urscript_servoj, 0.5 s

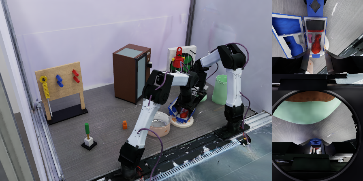R joints -5 107 65 -58 -14 55, 264 -259 29, -14 25 -96, -88 -48 0, 38. L joints -67 127 105 -47 -2 -5, 194 -138 49, 16 -32 -93, -87 -48 1, 53. Camera -624 606 853, 75 -40 -52, -47 -88 0
servoj([-0.0840, 1.8605, 1.1314, -1.0106, -0.2388, 0.9685]) # right
rq_move(144) # right
servoj([-1.1656, 2.2243, 1.8327, -0.8117, -0.0281, -0.0937]) # left
rq_move(101) # left

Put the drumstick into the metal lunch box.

rq_move(255) # right
servoj([-1.1635, 2.2323, 1.8362, -0.8203, -0.0266, -0.0826]) # left
rq_move(216) # left
